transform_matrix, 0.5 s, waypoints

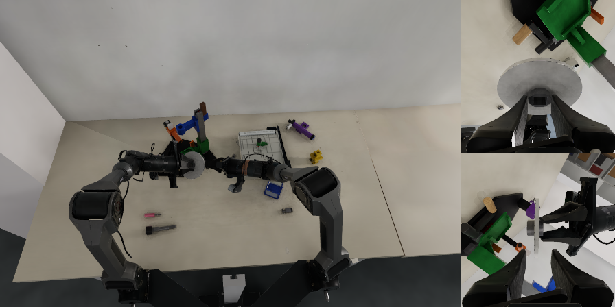R 370 46 119, 34 90 -26, -38 39 84, 30. L 378 126 106, 28 -70 -65, 90 -4 43, 28. Camera -130 5 992, 53 -3 -85, -6 -100 0
right matrix: -0.858 -0.385 0.341 0.370 0.185 0.387 0.903 0.046 -0.479 0.838 -0.260 0.119; gripper: 0.030
left matrix: 0.331 0.900 0.284 0.378 0.712 -0.040 -0.701 0.126 -0.620 0.435 -0.654 0.106; gripper: 0.028

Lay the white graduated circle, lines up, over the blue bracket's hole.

right matrix: -0.863 -0.381 0.333 0.369 0.180 0.383 0.906 0.053 -0.473 0.841 -0.262 0.115
left matrix: 0.346 0.895 0.283 0.378 0.709 -0.052 -0.703 0.126 -0.615 0.444 -0.652 0.108; gripper: 0.000
